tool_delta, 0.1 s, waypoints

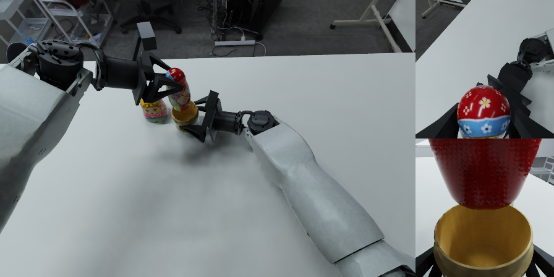R -76 509 321, -96 14 26, 26 -1 97, 73. L -86 358 322, 80 52 29, 34 -1 -94, 45. Camera 559, -3 90 44, 100 3 0

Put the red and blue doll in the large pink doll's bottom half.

R500500500500499500459 L497503504499500501455
